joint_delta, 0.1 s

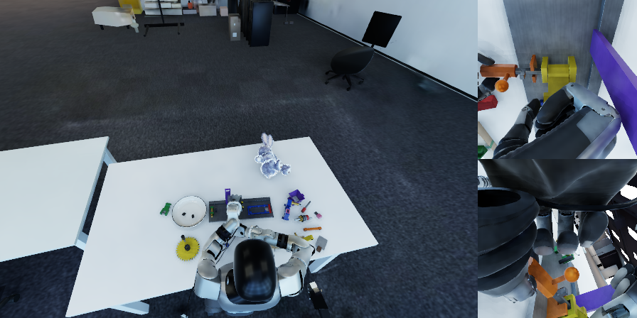R joints -45 -40 70 -15 -97 -7 11, 296 35 25, 72 3 -69, 5 -100 1, 15, tips 8 -83 133, 7 -110 131, 13 -77 86, 27 -80 86, 39 -82 70. L joints -47 5 -32 10 70 42 -58, 379 12 59, 2 -32 -95, 100 4 1, 45, tips 6 65 137, 2 122 135, 10 78 85, 25 81 82, 38 84 71. Camera -129 50 1011, 66 -4 -75, -4 -100 2

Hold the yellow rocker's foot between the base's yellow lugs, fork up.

R501500500500498501501485t500500500i500500500r500500500 L487495498503505507489505t500500500i500500500
